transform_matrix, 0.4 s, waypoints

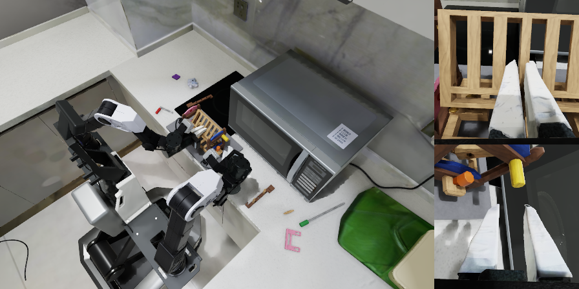R 399 -177 147, 61 72 -33, 63 -19 76, 26. L 406 -16 114, 99 -1 -14, -1 -100 0, 8. Camera 37 -514 989, 35 39 -85, 74 -67 0
right matrix: -0.482 0.627 0.612 0.399 0.668 -0.189 0.720 -0.177 0.567 0.756 -0.328 0.147; gripper: 0.026
left matrix: 0.137 -0.013 0.990 0.406 -0.005 -1.000 -0.013 -0.016 0.990 -0.003 -0.137 0.114; gripper: 0.008

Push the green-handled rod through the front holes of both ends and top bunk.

right matrix: 0.050 0.612 0.789 0.407 0.671 -0.606 0.428 -0.297 0.740 0.508 -0.441 0.114; gripper: 0.031
left matrix: 0.034 0.001 0.999 0.413 -0.014 -1.000 0.001 -0.009 0.999 -0.014 -0.034 0.102; gripper: 0.020
